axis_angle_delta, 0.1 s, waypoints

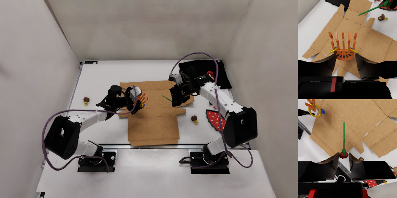R 272 -130 164, 21 52 -83, 68 -69 -26, 31. L 304 87 128, 53 -72 -45, -83 -55 -10, 70. Camera -209 2 946, 54 2 -84, 1 -100 -2

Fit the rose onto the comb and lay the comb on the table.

right position: -4.1 2.3 0.5; rotation: -0.50 -0.15 -0.85 1.7; gripper: 0.0
left position: 2.2 -0.7 1.2; rotation: -0.46 -0.36 0.81 10.1; gripper: 2.8
